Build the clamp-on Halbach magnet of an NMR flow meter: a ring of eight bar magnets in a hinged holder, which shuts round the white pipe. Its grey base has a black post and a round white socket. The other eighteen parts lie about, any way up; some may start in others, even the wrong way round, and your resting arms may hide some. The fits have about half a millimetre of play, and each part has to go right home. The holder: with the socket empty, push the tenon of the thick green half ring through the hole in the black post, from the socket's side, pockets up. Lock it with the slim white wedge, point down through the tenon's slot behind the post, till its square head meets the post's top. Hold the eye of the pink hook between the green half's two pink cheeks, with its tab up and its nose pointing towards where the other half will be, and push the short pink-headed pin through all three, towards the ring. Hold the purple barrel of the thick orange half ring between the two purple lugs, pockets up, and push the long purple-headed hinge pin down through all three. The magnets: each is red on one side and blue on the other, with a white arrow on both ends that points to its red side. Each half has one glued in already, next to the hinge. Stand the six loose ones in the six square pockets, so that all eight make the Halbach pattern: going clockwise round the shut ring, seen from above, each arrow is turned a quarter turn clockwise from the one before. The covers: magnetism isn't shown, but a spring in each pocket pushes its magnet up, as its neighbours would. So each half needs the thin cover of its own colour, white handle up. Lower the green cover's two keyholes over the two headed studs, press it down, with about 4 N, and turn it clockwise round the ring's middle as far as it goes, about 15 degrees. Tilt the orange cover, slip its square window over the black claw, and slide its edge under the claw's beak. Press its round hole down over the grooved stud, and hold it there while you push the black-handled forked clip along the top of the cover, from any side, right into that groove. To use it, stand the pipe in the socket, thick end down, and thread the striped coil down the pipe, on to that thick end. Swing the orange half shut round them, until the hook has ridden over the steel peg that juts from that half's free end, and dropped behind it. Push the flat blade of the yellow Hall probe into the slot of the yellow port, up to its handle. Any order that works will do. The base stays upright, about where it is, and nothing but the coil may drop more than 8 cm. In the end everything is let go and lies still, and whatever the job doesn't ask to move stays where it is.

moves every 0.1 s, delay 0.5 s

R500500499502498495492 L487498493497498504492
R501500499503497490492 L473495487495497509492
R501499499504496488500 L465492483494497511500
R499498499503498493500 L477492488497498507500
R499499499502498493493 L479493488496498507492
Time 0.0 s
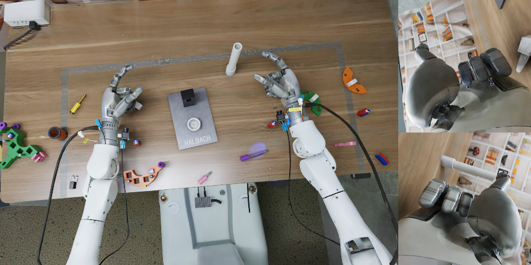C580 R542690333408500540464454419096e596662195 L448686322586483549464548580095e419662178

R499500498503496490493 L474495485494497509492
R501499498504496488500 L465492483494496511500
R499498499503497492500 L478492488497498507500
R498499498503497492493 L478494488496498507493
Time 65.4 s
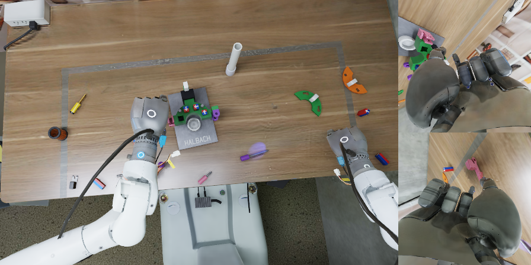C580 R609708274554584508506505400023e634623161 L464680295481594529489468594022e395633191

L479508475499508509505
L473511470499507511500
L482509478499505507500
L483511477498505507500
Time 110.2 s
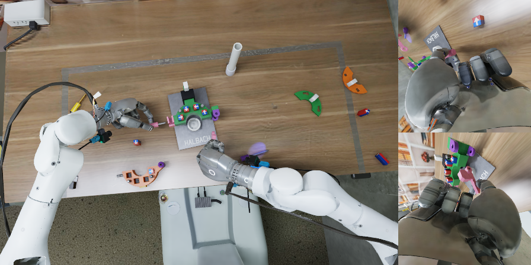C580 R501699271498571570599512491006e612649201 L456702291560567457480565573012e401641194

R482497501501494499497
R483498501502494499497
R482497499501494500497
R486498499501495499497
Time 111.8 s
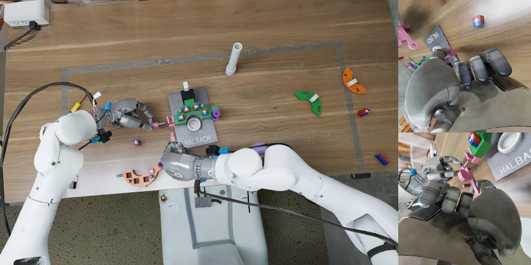C580 R476696271478568570597509522006e594650219 L456702291560567457480565573012e401641194

R497500518 L503497505499502498491
R498500522500501498497 L502497505
R500502519 L502499502
R499501514500501498497
R500501508
R499501506
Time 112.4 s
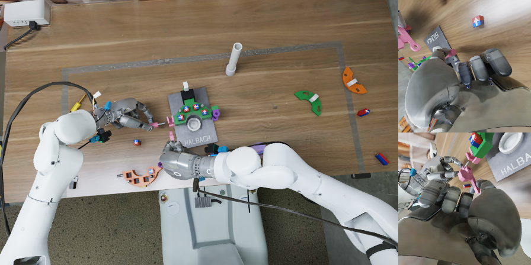C580 R475696274479568570597508521006e592650221 L456702291560566456481566573012e401641195

R499501506
R499501507
R499500508
R499500508500501499497
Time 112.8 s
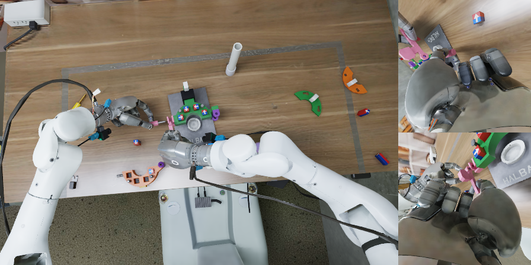C580 R475696280481568571598506520006e590648224 L456702292560566455482566573012e402641196

R499500507
R500501504
hold
hold
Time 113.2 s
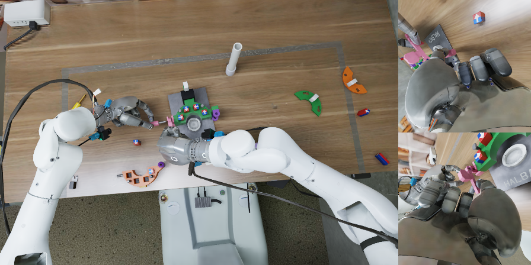C580 R475696282482569570598506520006e588648225 L457702292560566455482566573012e402641196

hold
hold
R500503500501501500497
R500506501503503500497
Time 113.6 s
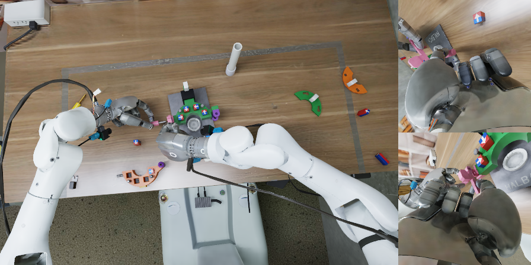C580 R474696285483569571598505519006e587647226 L457702292560566455482566573012e402641196

R500505499
R499503497
R500502500
R501502501
R501502500
R500502499
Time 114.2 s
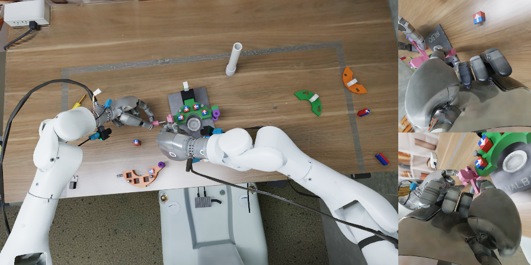C580 R474698285484567573598505517006e587648226 L457702292560566455482566573012e402641196

R500502500
hold
R500501500
R499501499
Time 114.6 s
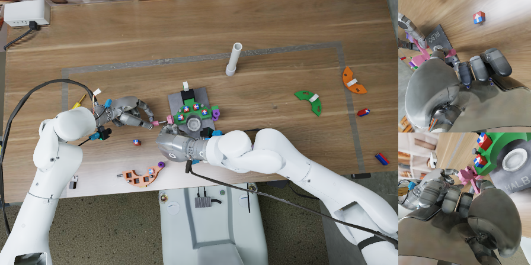C580 R474698285485567573598504517006e587649225 L457702292561566455482566573012e402641196

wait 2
R499501500
R500501501
R500502500
R500503500
R500504500
R501504500
R501504500
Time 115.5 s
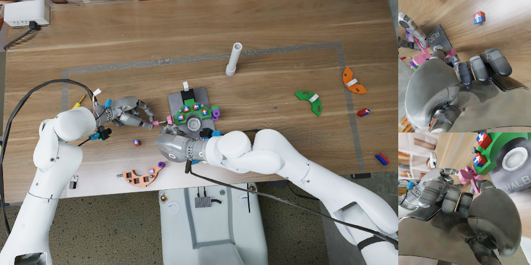C580 R474699285485567573599504517006e587649225 L457702292561566455482566573012e402641196

R500505500
R500506499
R500506499
R500506499
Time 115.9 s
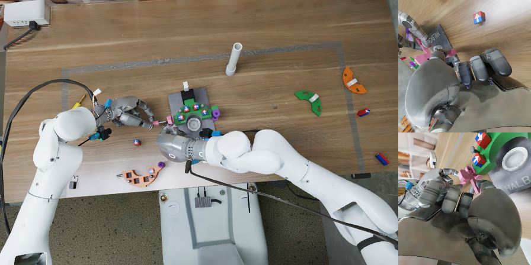C580 R474700285485567573599505517006e587649225 L457702292561566455482566573012e402641196

R500506500
R500506500
R500504499
hold
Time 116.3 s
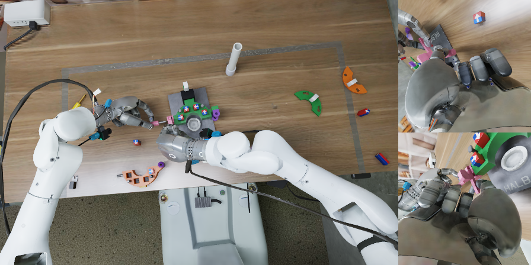C580 R474702285485567573599504517006e587649224 L457702292561566455482566573012e402641196

hold
hold
hold
hold
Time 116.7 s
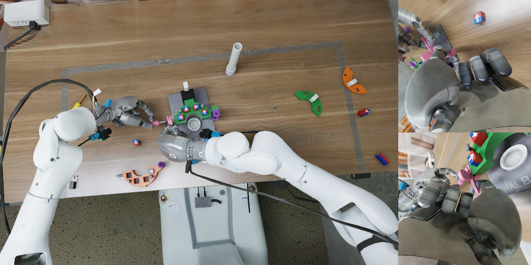C580 R474704285485567573599504517006e587650224 L457702292561566455482566573012e402641196

R500500499
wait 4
L502499499
L504499499
L504500499
L504502499
L502502500
L502501501
hold
L501499501
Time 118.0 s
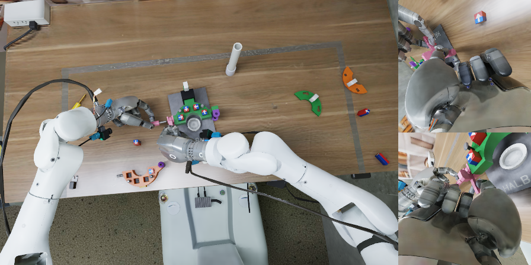C580 R474704285485567573599504517006e587650224 L458701292561566455482566573012e402641196

L501499500
L502499499
L502500499
L502501499
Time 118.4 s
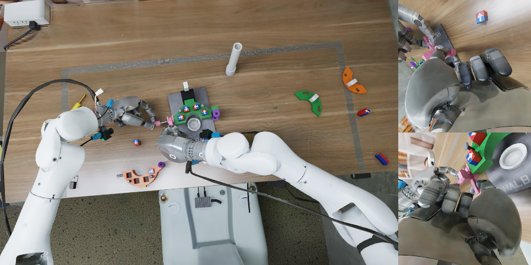C580 R474704285485567573599504517006e587650224 L458702292560566455482566573012e402641196

L502501500
L502500500
L502500500
L502499500
L504500500
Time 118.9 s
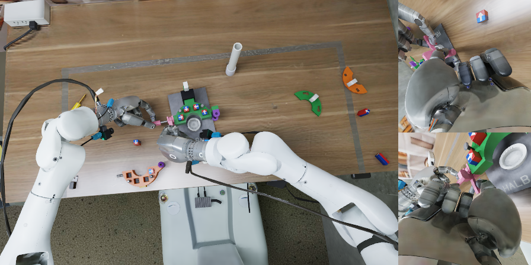C580 R474704285485567573599504517006e587650224 L459701292561566455482566573012e403641196

L507500501
L509500501
L510500501
L508500501
L508500501
L508500500
L507500500
L506500500
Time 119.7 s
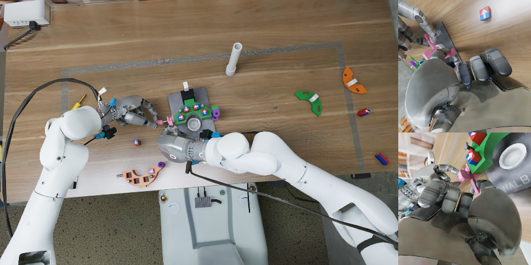C580 R474704284485567573599504517006e587650224 L461702293561566456482566573012e404642197

L506500500
L505500500
L503500499
L502500499
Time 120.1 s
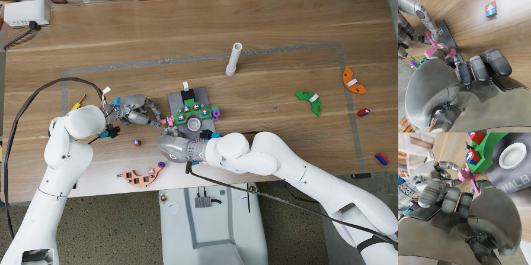C580 R474704284485567573599504517006e587650224 L463702293561566455482566573012e404642198

L502500499
L502499499
L502499499
L502500499
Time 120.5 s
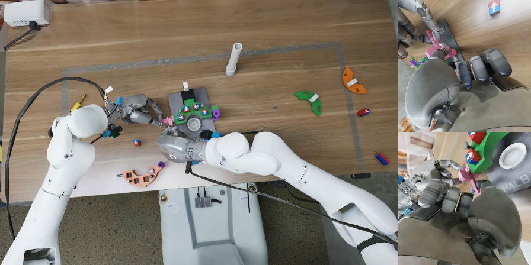C580 R474704284485567573599504517006e587650224 L464702294561566455482566573012e405642198

L502500499
R500500500500500500528 L502500499
R499499500500500500528
R500499500500500500518
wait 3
L501500500500501500518
L500500500500501500518
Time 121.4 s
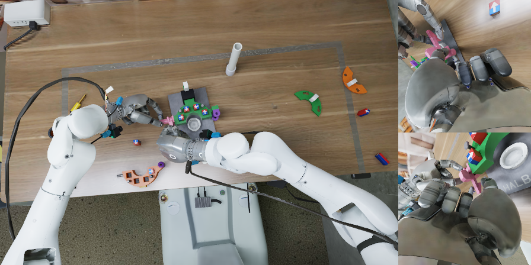C580 R474703285485567573598505517028e587650224 L464702293560566455482566573012e405642198

L500500500500501500513
L496500502
L496500502
L496500501
L497500501
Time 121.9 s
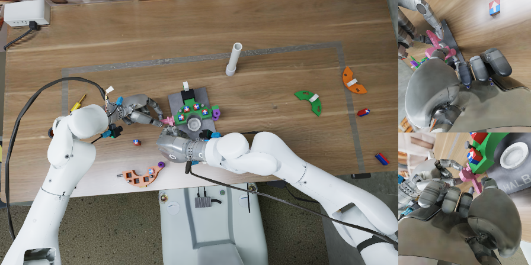C580 R474704285485567573598505517028e587650224 L466701293560566454483566573023e405642198

L498500501
hold
hold
hold
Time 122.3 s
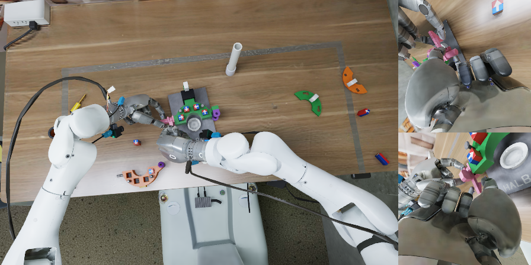C580 R474704285485567573598505517028e587650224 L465701293560566454483566573025e405642199

R503489488 L489489507
R506478476 L479477514
R512475473500502505500 L479472505506499502506
R520479477500504508500 L487474491511499504506
R526483479500506509500 L494479478512501505500
R515488485500503506500 L499487483507501503500
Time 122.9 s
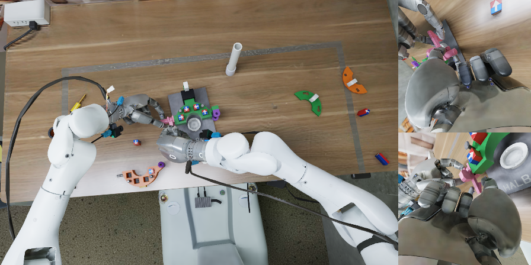C580 R475702283485567573599504516028e589650222 L464701293560566454483567573025e404641198

R515494488498506506505 L497485481508501504507
R520496490496511507505 L496480476512501505507
R521499490496511505500 L496480475512501505500
R519500492495511505500 L496481473512501506506
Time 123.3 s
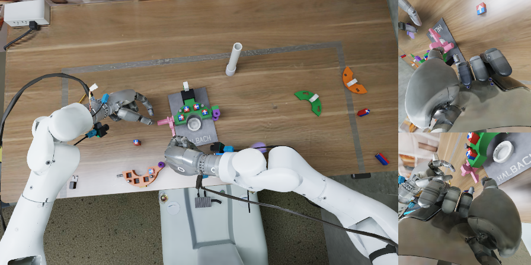C580 R482694274483566573599512511028e598651214 L457691292557573462480557580030e399638193

R519502494493513505500 L494480470514502507506
R517504496494512503500 L496483474512502506500
R517505496494513503500 L495489471511504506500
R520506496492516505500 L492491467513507508500
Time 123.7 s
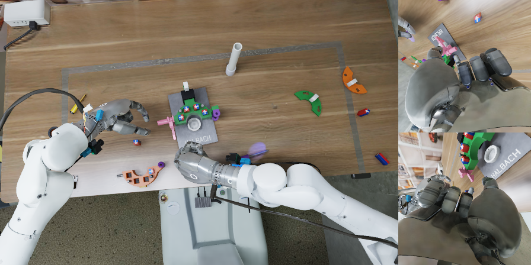C580 R489693269487568572598520499031e607652204 L455684285552581473477544587035e392634179

R514505496495510503500 L494495475509505506500
R514506497494511502500e507498486 L493503475507507506507e505503464
R518507498492515503500 L490508473509510509507e509506459
R522510497491517504500 L490518468507513509507
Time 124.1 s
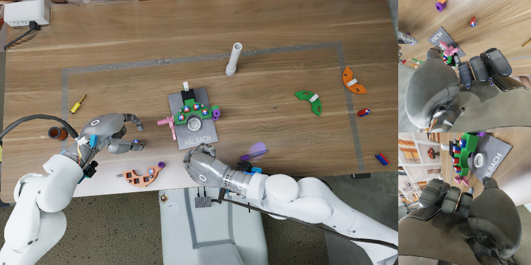C580 R496693268495573568595524480031e611652195 L452677275544589487477525594040e387629164

R522510496490517504500 L490524471506515509500
R522510497490518504500 L488529475504515509500
R520509498491517504500 L488532477503515509500
R512506498494511502500 L492521486501509506500
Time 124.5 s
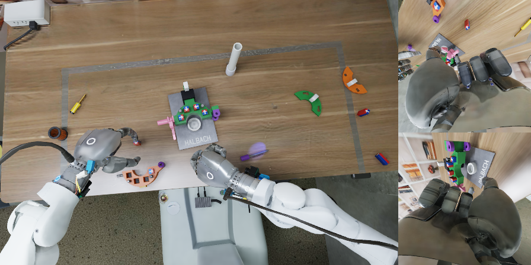C580 R503696267504580560588526460031e613653187 L448678265531595496487508599046e387627149

R513506498494511502500 L492522486501509506500
R516507498493514504500 L491525484503514508500
R513506498494511503500 L494521486501510505500
R513506498494510502500 L493521487500509505500
